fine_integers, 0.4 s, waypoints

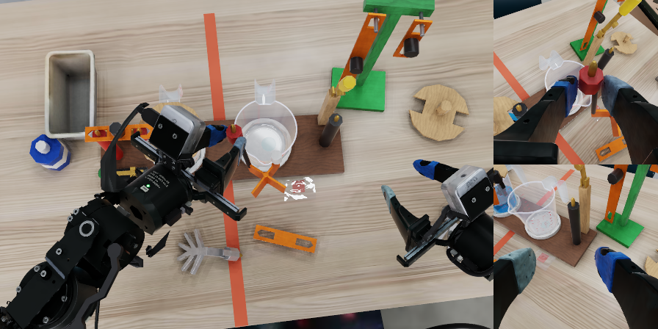R 241 -234 180, 79 45 -41, 48 -88 -4, 48. L 314 -22 224, 56 -72 -40, -71 -67 22, 19. Camera 132 -15 817, 24 -4 -97, -15 -99 0
24148,-23385,17974,-23443,-5690,-15024,4760,31430,-2207,22405,20981,-7229,12188,1936

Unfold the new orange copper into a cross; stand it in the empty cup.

24517,-25330,19134,-24151,-5127,-15739,5034,34308,-3356,23919,23394,-3806,15579,0
